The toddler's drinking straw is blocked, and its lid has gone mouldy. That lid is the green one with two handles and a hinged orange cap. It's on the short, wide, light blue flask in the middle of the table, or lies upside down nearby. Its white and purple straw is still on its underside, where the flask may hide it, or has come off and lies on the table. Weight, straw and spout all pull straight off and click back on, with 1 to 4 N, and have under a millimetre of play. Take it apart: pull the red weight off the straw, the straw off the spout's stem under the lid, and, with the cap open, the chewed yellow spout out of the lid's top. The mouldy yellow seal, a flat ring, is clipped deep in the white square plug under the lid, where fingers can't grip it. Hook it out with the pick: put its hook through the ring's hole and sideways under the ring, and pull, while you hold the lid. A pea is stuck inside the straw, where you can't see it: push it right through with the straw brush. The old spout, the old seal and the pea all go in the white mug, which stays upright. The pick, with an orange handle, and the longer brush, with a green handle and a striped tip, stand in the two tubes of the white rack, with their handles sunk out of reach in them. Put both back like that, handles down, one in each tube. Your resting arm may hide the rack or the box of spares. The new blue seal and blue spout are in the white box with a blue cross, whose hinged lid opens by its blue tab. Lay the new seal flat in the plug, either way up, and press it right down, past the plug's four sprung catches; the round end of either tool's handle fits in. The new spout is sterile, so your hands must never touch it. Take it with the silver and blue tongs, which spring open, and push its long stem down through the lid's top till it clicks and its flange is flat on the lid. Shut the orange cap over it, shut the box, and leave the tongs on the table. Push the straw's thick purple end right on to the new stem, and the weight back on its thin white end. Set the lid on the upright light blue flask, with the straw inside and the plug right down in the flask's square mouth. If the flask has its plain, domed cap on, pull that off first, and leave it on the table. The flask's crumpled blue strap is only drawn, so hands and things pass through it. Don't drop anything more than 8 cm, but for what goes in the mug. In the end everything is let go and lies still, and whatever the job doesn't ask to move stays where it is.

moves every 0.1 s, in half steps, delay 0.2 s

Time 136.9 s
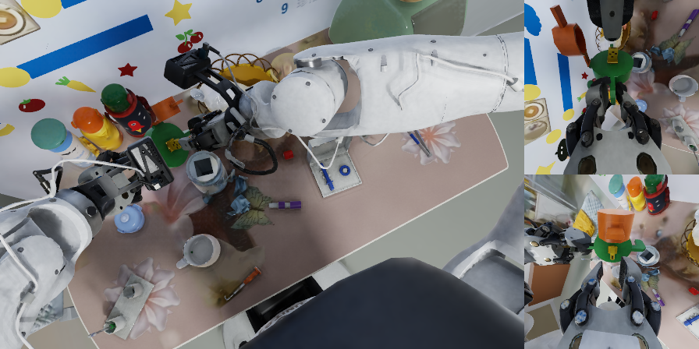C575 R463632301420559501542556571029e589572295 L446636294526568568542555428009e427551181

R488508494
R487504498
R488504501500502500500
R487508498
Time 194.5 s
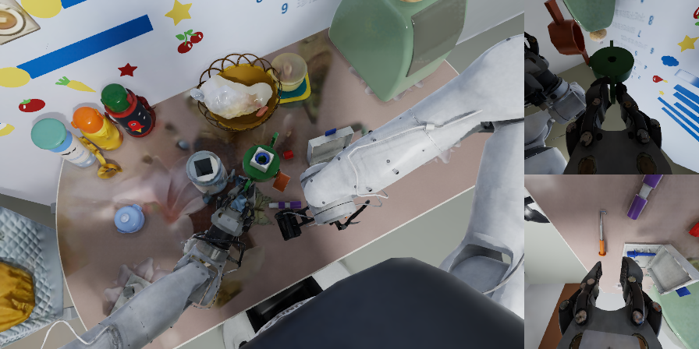C575 R539708282516599503464503593033e581595306 L492673293548482586412494548009e414639195

R510530485503504495500 L487498500502500501493
R509524487503504495500 L489496499
R507518490503504495500 L490496502502500501493
R506514492 L493498501
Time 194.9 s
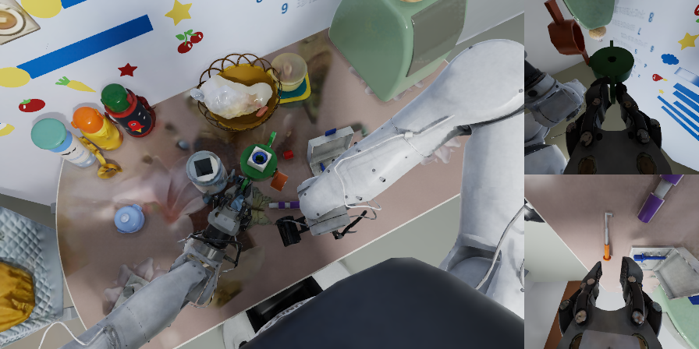C575 R541713279520598505467502594033e575599307 L491672293549480585413494548009e413639195

R504512496501502498500 L493500501501502498493
R503512495504502497500 L493498501
R504512493 L490500502
R505512494502500496500 L493498501
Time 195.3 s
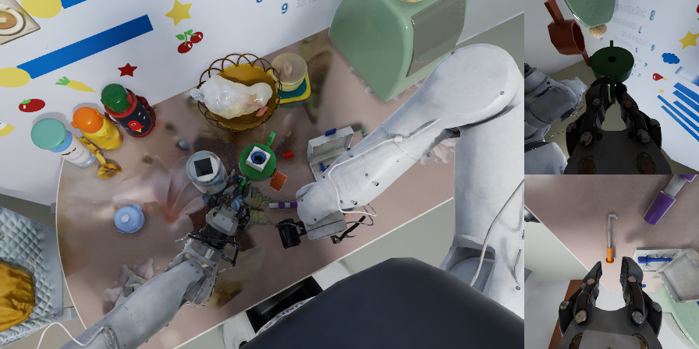C575 R542716278523597506469501595033e572601307 L490672293550479584413494550009e413638195

R504508497 L493498501
L496500500
hold
hold
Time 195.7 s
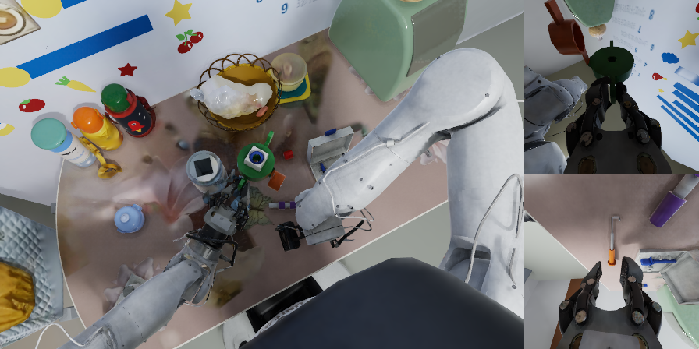C575 R542718276524597507469501595033e570603308 L489672293550479584413494550009e413638194

hold
R504518504
R509532505
R513534500
R509520500
R506516501
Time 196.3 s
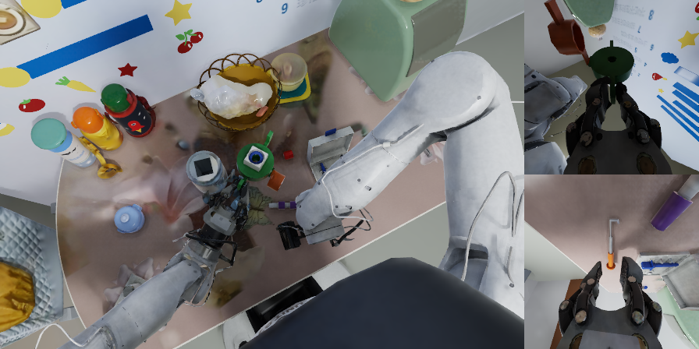C575 R543722277524597508469500595033e569605308 L489672293549479584413494549009e412638194

R506518501
R507518499
R506516501
R504512500
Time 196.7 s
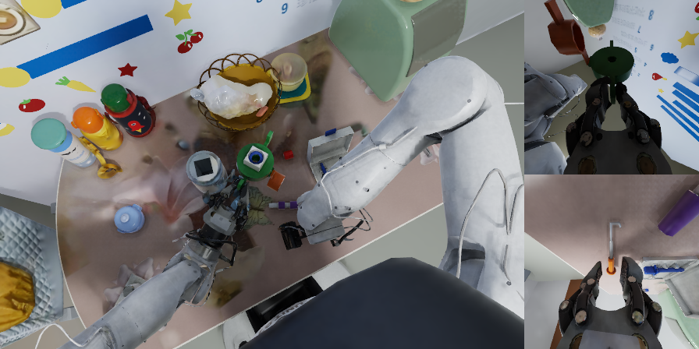C575 R544726277524597507469501595033e569608308 L489672293549479584413494549009e412638194

R504512500
R504514500
R504510500
R503504499500502500467
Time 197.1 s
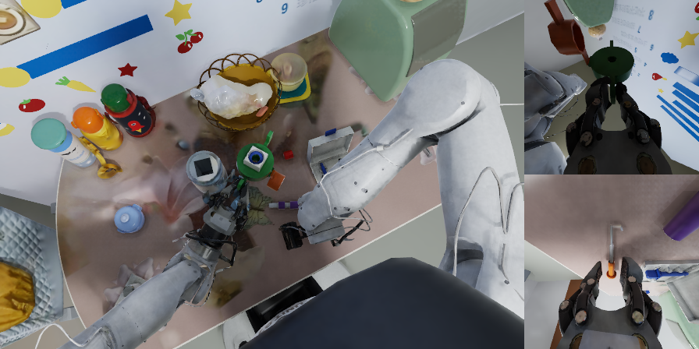C575 R545728278524597507469501595033e568610308 L489672293549479584413494549009e412638194

R500502500500502500467
R500500500500502500480
R500500500500500500490
R500500500500500500490
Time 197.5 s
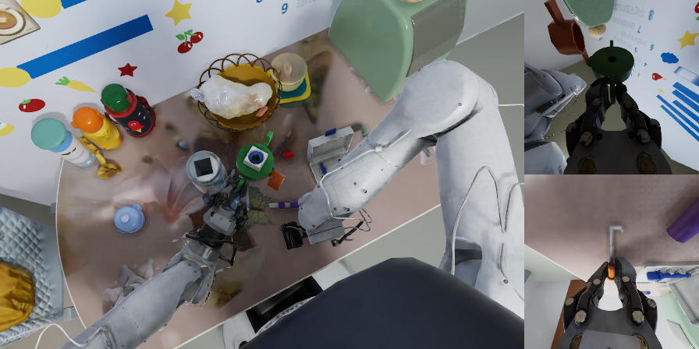C575 R545729278525597507470500595010e569610308 L489672293549479584413494549009e412638194

R500500500500500500490
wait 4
R497470501498500504490 L499498502
R492442503497500505490
R479430510495500515490 L497496501
R466430514493498523490 L498494499
R471448512495500520490 L498494499502502501493
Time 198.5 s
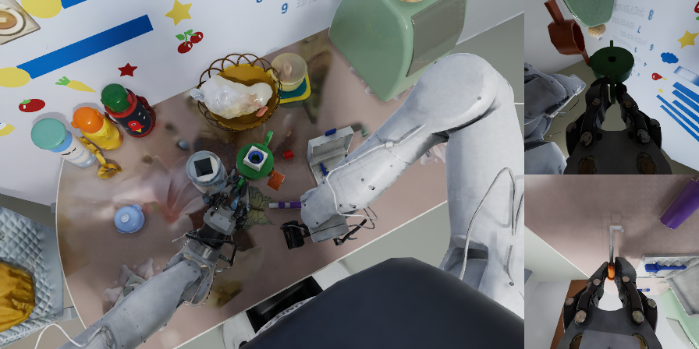C575 R545722278522597505469502595010e573605308 L489671293549479584413494549009e412638194

R469450513495500520490 L497494501
R464442513492500525490 L495496502
R463442515492500525490e583480477 L496496500501502498493
R462442517492500525490 L496496500
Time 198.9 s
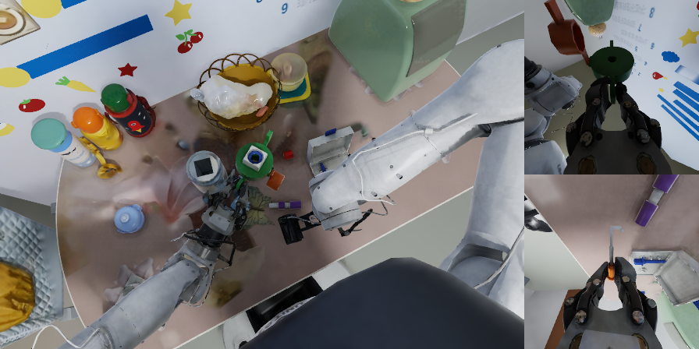C575 R538711279508600500468503595010e586597306 L488670293550478584414494550009e412637194

R460438518491500527490 L495496502
R460438518492502525490 L495494502
R460436518492502525490 L495494502501502498493
R458434517493500528490 L496494500
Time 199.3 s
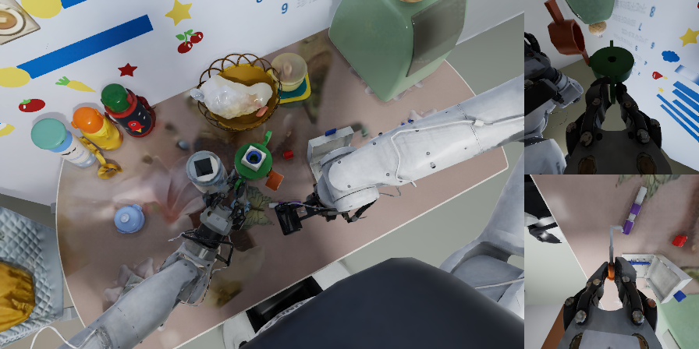C575 R531700282491599493466504594010e601595301 L487670293550478583414494551009e412637193

R457432519493502528490 L493496501
R473458513496502516490 L495496502
R474458516496502516490 L497496501501502498493
R467444512492500521490 L497496501
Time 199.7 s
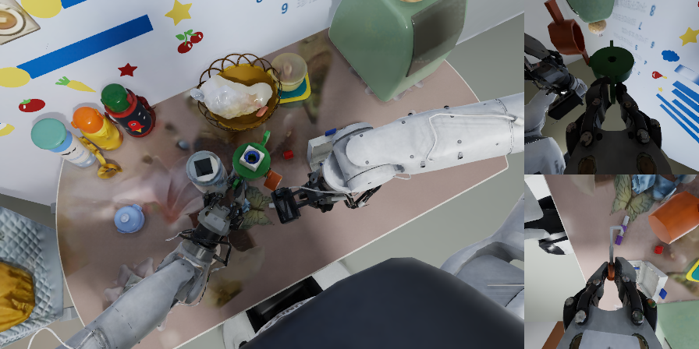C575 R524688284475596487466504594010e612596295 L487669293551477583414495551009e411636193

R458432521492502525490 L495498502501502498493
R471454517496502516490 L495498502
R472456515496502516490 L495498502501500498493
R466444514494500521490 L495496502
